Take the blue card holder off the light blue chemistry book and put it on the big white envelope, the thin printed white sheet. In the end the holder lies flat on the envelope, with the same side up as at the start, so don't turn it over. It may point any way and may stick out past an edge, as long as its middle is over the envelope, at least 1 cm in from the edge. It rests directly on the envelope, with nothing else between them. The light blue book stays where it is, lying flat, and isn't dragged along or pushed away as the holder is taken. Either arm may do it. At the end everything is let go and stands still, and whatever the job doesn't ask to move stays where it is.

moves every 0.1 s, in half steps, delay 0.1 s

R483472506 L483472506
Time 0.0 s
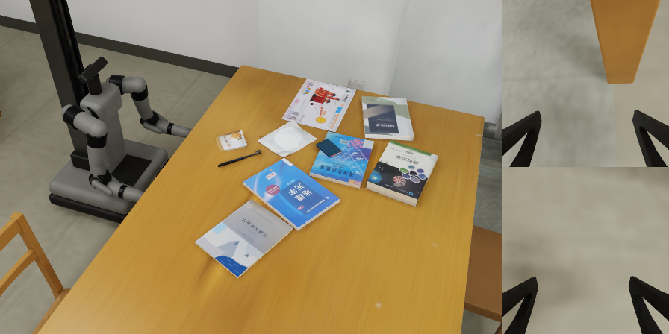C543 R423987642563569466469482407089e316930690 L476980772576564489466524409089e361929802

R469446514 L466446513
R453424518 L453424522
R437422515 L444422532
R437416515 L440416529
R441414518 L443414524e462508523
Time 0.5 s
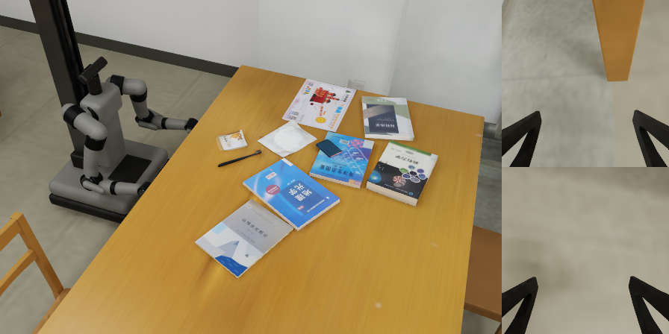C543 R412966647564569467470483406089e306932690 L465960776576564488466524409089e353931809

R446408516e467506508 L448410522e474504516
R452404514e481502505 L451408517
R461402515 L460402513
R466400513 L466400511
R476396511 L475396507
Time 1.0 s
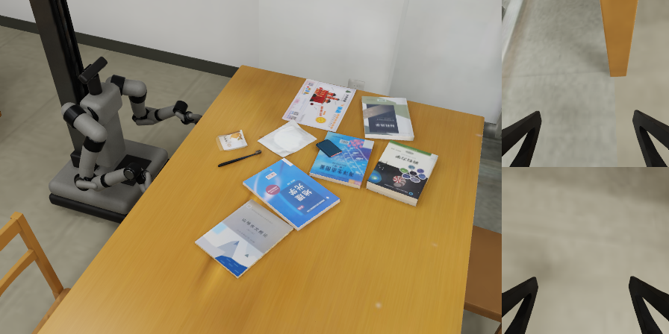C543 R401944651563570467469483406089e300931690 L454938781575565489467523409089e350930814

R486386492500496504500 L489382511504502499500
R495424491499498503500 L491422505504502499500
R495458498494504496500 L499458503
R495448504501500502500 L496444501501502502500
R493452505501500504500 L492450501501502502500
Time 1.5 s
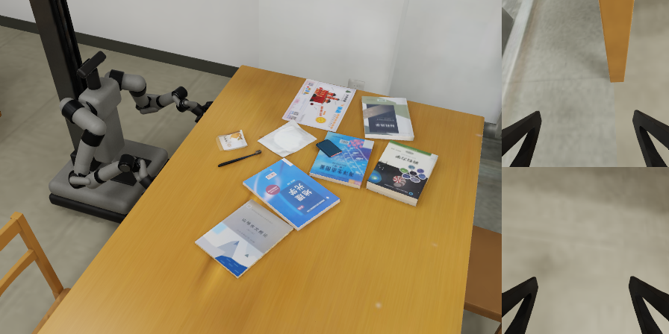C543 R398928652563571468470484406089e298919681 L451921782576564489466524409089e354917822

R500454500496504495500 L501462502
R499440496500502500500 L497440499501502502500
R495452504501500502500 L492452501501500504500e493442498
R499458498496502495500 L500462500
R499442496500500500500 L499438496
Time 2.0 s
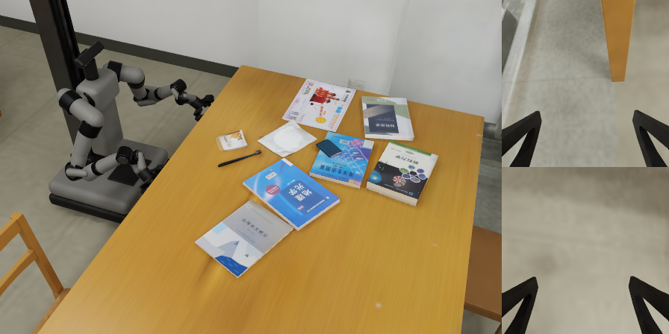C543 R398917652564569467469483406089e297906682 L451910783576564490467525409089e352904823

R493454505501500504500 L495450498e496442500
R509416495500500500500 L503416501
R501440497498502501500 L500438496
R501462502497502497500 L501462497
R501440497500500500500 L500438500
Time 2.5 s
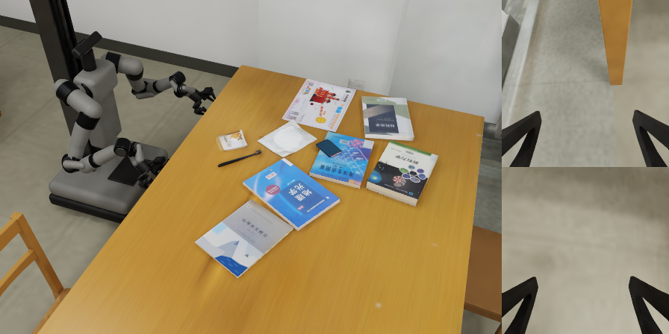C543 R397905652563570466469483406089e296894682 L451899782576564489466524409089e352893823

R495452504501500502500 L496452501e496446500
R508416493501500497500 L503420501
R499442496500502500500 L501438497
R497464499497502499500 L501462497
R502440495500500500500 L501436502
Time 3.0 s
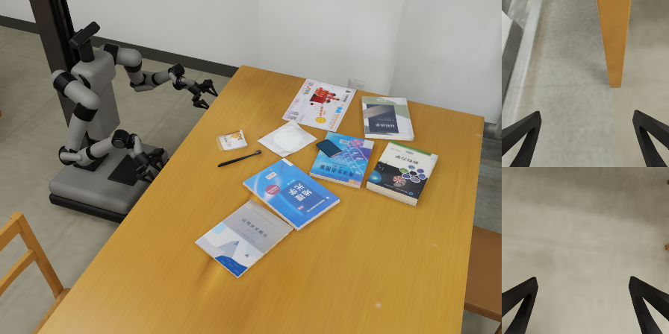C543 R397894652563570467470483406089e296883682 L451887782576564488466523409089e352881823

R497452503501500502500 L496452501
R506418493500500500500 L501420502
R500440496497502499500 L502438499
R500462500 L502462499
R501440497500502500500 L500436500
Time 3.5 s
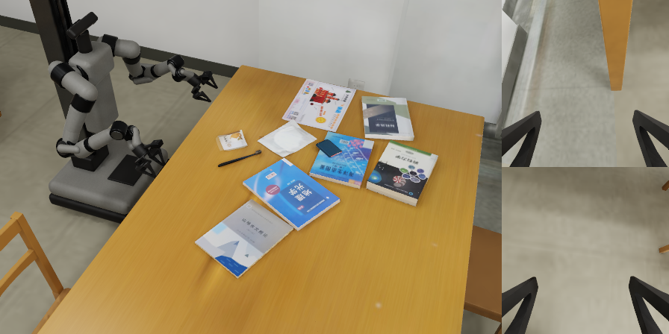C543 R397882652564570467470483406089e296871681 L451876782576564489466524409089e352870823

R498452505500502500500 L496452501
R507418497502500499500 L500420500
R497442499500500500500 L500438500
R498460501497502497500 L500462500
R499442498500502500500 L500436500
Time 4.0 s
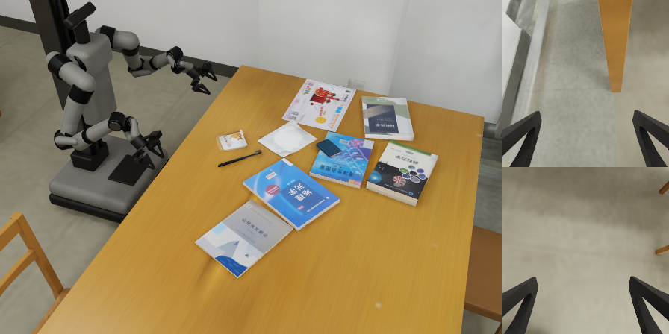C543 R398871652564570467470483406089e297860682 L451864782576564489466524409089e352859823

R496452506501500502500 L496450500e496444500
R509416495502500499500 L503418501
R500440496500502500500 L501438497
R500462500497502497500 L502462499
R500442496500500500500 L501436502
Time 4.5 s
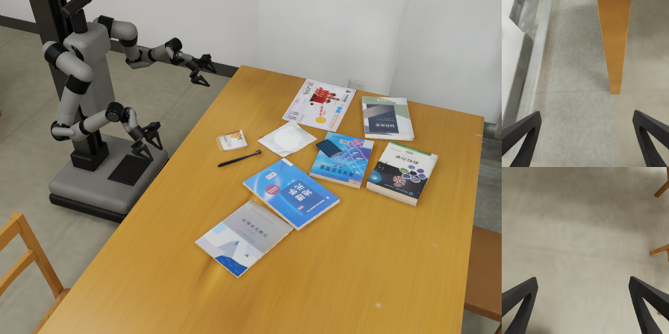C543 R397859652563570467470483406089e296848682 L451853782576564488466524409089e352847823

R495454504501500502500 L496452500e497446499
R508416493500500500500 L502420499
R499442498500502500500 L500438496
R501462502499502496500 L501462497
R500442496500500500500 L501436502
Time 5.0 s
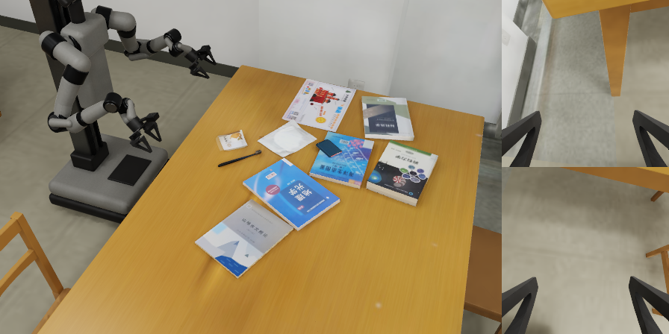C543 R397847652564569466469483406089e296835682 L451840782577563489467524409089e352834823

R497452503501500502500 L496452500
R506418493500500500500 L500422500
R500440496498502501500 L502438499
R500462500497502497500 L502460499
R503440497500500500500 L500436500
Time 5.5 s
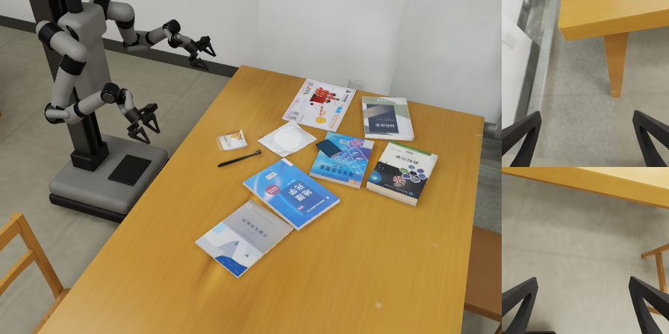C543 R398835651564569466469482407089e296824681 L451828782576563489467524409089e352822823

R495454504501500502500 L496452500
R509416495502500499500 L501420502
R499442498500502500500 L500438500
R500462500 L502462499
R500442496 L499436498
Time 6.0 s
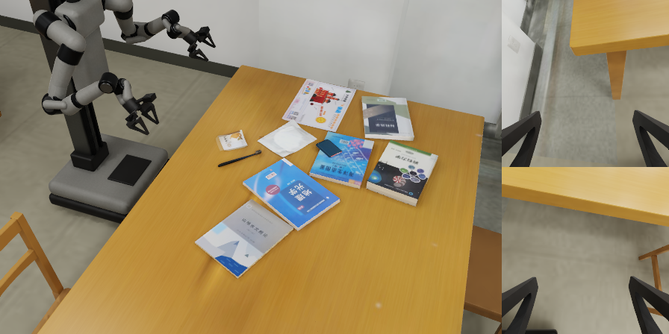C543 R397825652563570467470483406089e296814682 L451818782576564489466524409089e352812823

R497452503 L496450501
R506420498502500499500 L501418502
R499440498499502498500 L502436499
R498460501497502497500 L502460499
R499442498500500500500 L499436498
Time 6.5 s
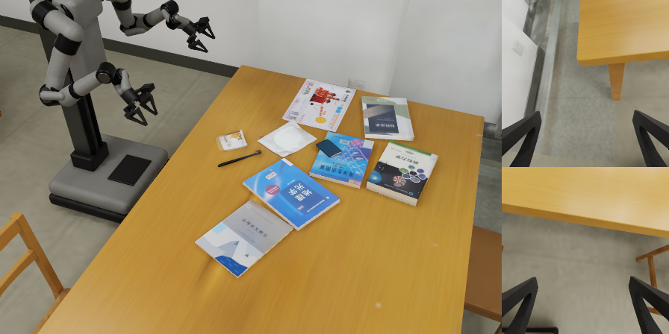C543 R397813652564570467470483406089e297803682 L451807782576564489466524409089e352801823

R495452504501500502500 L494450500e494442500
R508416493500500500500 L501418502
R500440496498502501500 L501436497
R500462500497502497500 L501462497
R500442496500502500500 L500438500
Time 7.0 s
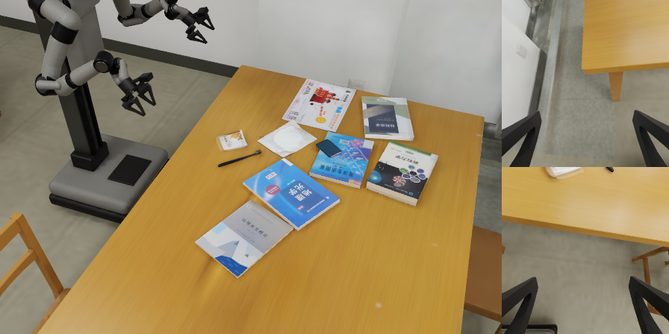C543 R397801651564569466469482407089e296789682 L451794782577563489467524409089e352788823

R495454504501500502500 L496452500
R509416496502500499500 L501420502
R499442498500502500500 L502438499
R500460500 L502462499
R499450498 L500446500
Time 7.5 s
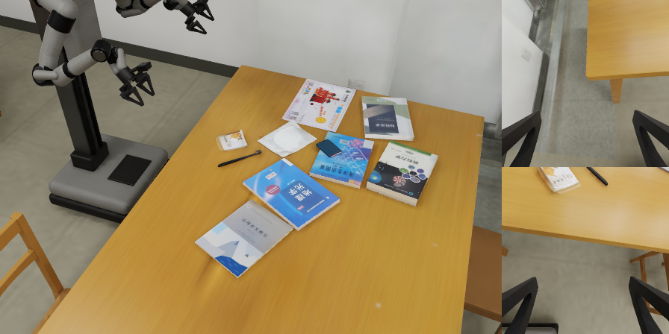C543 R397790652563570467470483406089e296779682 L451784782576564489466524409089e352778823

R497460503 L496460501
R504434499 L501436502
R500450500 L500450500e493448492
R498472501 L500474500
R498488501 L498488494
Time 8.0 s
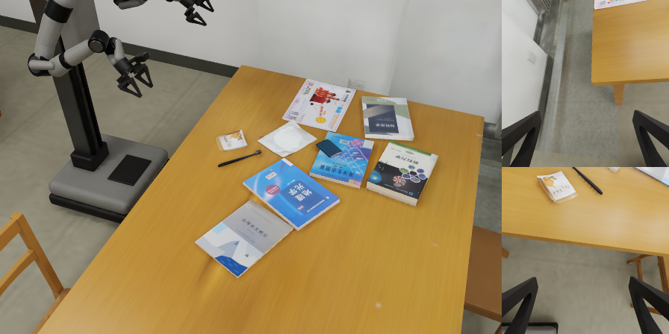C543 R397780652563570466469483406089e295769682 L451774783576564491467525409089e351768823

L495498493
L496502495
L498500494
L500498496
hold
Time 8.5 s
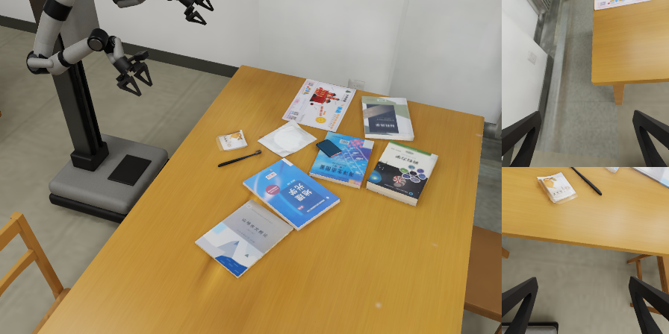C543 R397780652563570466469483406089e295767682 L451774783576564490467525409089e351766822

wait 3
B505499500
B510497499
B515496498
B517495497
B518495497
